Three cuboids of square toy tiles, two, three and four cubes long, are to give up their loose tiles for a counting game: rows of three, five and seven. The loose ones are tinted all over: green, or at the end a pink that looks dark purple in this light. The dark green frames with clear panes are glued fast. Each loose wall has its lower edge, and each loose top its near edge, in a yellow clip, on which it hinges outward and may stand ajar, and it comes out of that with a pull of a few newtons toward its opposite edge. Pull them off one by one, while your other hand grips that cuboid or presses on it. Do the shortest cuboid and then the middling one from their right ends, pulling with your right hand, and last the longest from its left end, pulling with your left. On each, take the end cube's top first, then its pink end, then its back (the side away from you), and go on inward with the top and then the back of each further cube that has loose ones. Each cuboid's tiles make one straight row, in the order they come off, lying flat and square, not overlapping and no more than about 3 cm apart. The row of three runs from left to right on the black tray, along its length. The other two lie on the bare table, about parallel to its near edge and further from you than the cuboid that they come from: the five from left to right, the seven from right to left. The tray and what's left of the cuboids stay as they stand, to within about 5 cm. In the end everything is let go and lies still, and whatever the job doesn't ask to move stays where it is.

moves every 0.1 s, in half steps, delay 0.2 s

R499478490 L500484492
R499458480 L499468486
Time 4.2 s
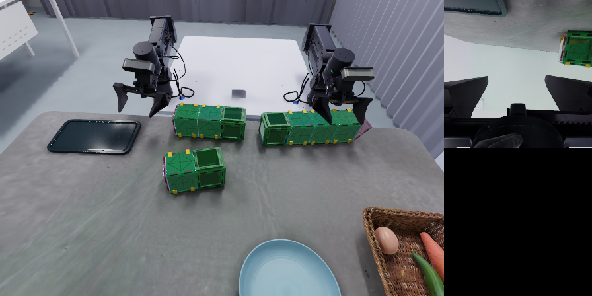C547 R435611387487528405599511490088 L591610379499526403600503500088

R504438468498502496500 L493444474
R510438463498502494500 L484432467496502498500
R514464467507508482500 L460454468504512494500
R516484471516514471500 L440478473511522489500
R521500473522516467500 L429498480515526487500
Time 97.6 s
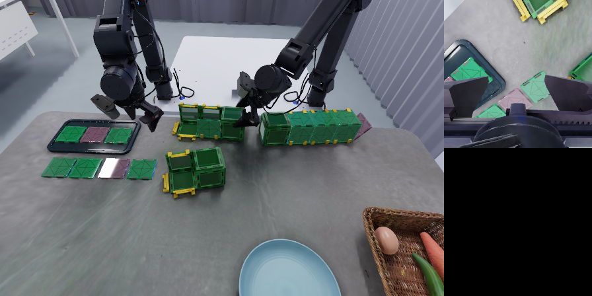C547 R441618383501600500577499436087 L511623399434575507491501400081

R564484527502474500500
R562486527500476500500
R566490529500474500500
R563492525500476500500
R564496527502474502500
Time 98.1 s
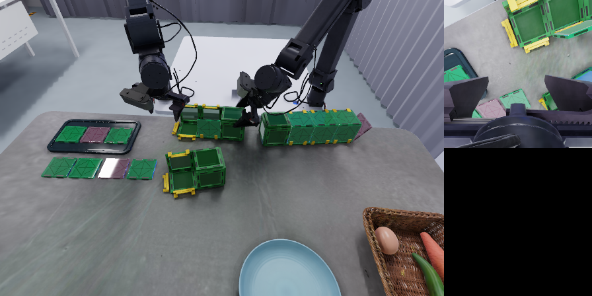C547 R458614389501600500591499458087 L511623399434575507491501400081

R567498526502474502500
R563500525502474500500
R561508523500476500500
R565514523500474500500
R555514517500478500500
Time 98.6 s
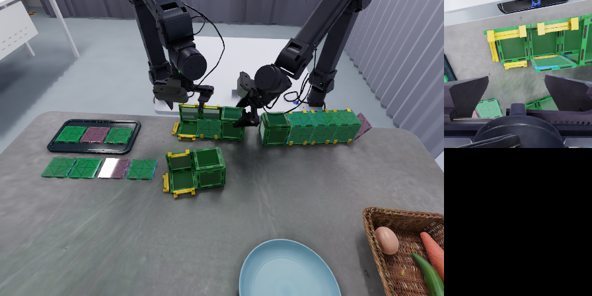C547 R472613395500600501597500478087 L511623399434575507491501400081

R528536503500490500500
R512560493
R504550494
R502530466
R499520438
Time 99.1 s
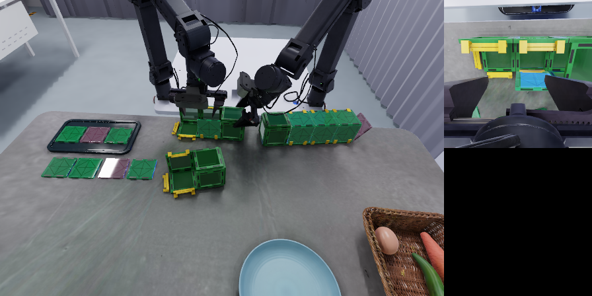C547 R482621398499600502600501491087 L511623399434575507491501400081

R497518446
R499528452
R503540452
R506538456
R512534471
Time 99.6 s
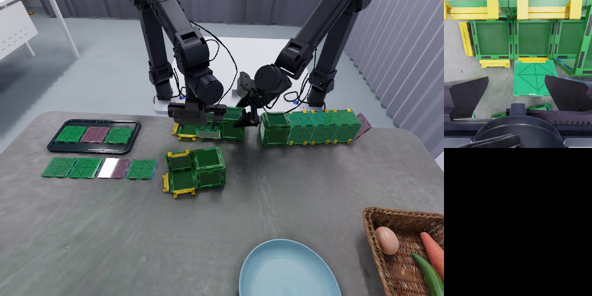C547 R481628387500600502600500490087 L511623399434575507491501400081

R517534481
R517534485
R511524489
R516512493
R520506495
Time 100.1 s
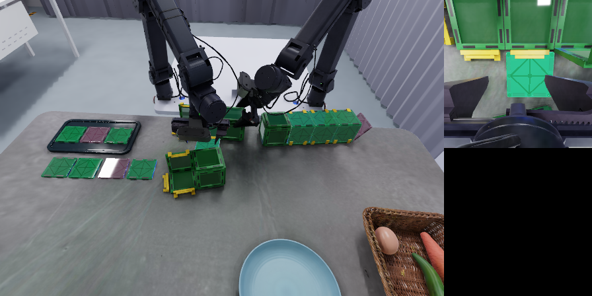C547 R484636382500600502600500491087 L511623399434575507491501400081

R520506497
R516506497
R510510497
R506516498
R502518500
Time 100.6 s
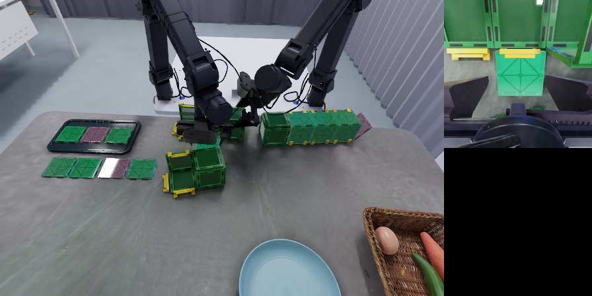C547 R488637381500600501600500491087 L511623399434575507491501400081

R502514500
R500508502
R500506502
R500504502
R500504502
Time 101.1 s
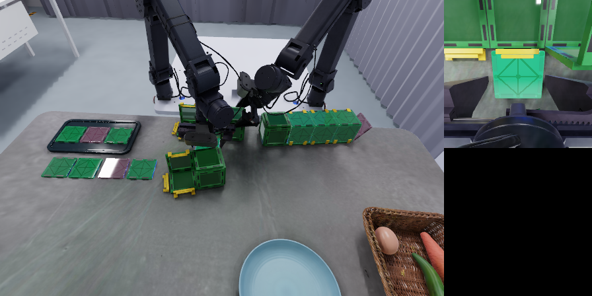C547 R488639381500600501600500491087 L511623399434575507491501400081

R500504502
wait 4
R498500500500500500463
R498500500500500500463
R500500500500500500476
R500500500500500498480
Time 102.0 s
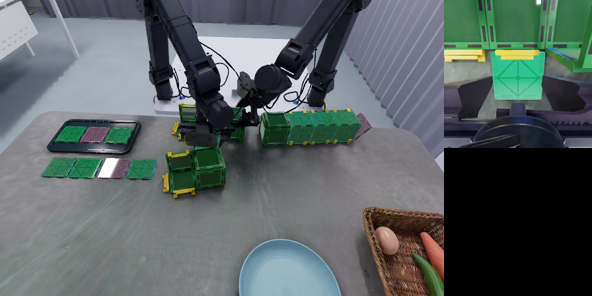C547 R488640381500600501600500491072 L511623399434575507491501400081

R500500500500500498480
R500500500500500500480
R500496496490500501490
R500492492482500501490
R499492480482500501490
R498492468486500501490
R496492456488500501490
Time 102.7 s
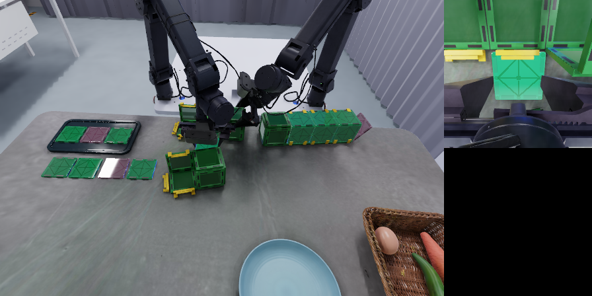C547 R488639381500600496600500491071 L511623399434575507491501400081

R497492446490500501490
R498490456490500501490 L500500506
R498490470490500503490 L501500512
R499480474488500503490 L501500514506504500490
R497468474490500503490 L501500514506504500490
